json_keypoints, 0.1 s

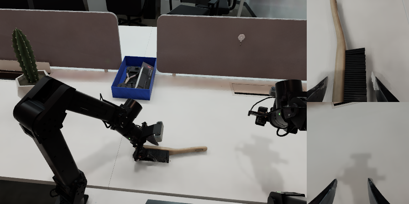R 272 -316 168, 61 -16 -78, -25 -97 0, 49. L 212 74 32, -4 -67 -74, -100 3 2, 71. Camera -276 26 698, 75 8 -65, 11 -99 0
{"right": {"points": [198.5, -296.7, 261.4, 280.5, -282.1, 168.3, 263.0, -349.3, 168.2]}, "left": {"points": [216.1, 153.9, 120.9, 166.2, 75.1, 32.7, 257.4, 72.3, 30.8]}}

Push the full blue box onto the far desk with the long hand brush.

{"right": {"points": [198.5, -296.7, 261.7, 280.6, -281.8, 168.6, 262.8, -349.8, 168.5]}, "left": {"points": [218.0, 150.5, 116.6, 169.7, 71.6, 27.3, 262.0, 70.2, 26.4]}}
